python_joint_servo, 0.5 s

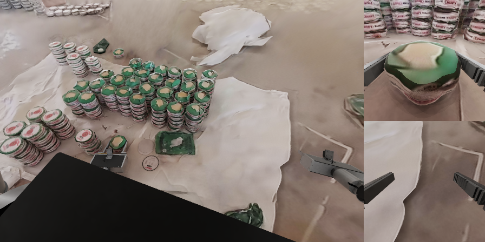R joints 113 -78 -87 -76 16 52 -9, 657 -386 162, 75 1 -67, 2 -100 1, 92. L joints -69 -75 117 -68 -66 -51 37, 483 523 34, 93 30 -22, 31 -95 0, 86. Torso joints 16. Base. Head 20 52. Camera 142 23 848, 58 22 -79, 34 -94 -1
right.servo_j([1.967, -1.363, -1.511, -1.334, 0.283, 0.909, -0.164])
right.gripper.move(0.092)
left.servo_j([-1.197, -1.312, 2.033, -1.180, -1.152, -0.889, 0.644])
left.gripper.move(0.086)
torso.move(0.016)
base.move(0.000, 0.000, 0.000)
head.move(0.349, 0.908)

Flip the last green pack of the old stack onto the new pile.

left.servo_j([-1.135, -1.281, 2.008, -1.346, -1.202, -0.873, 0.548])
left.gripper.move(0.046)
head.move(0.346, 0.906)
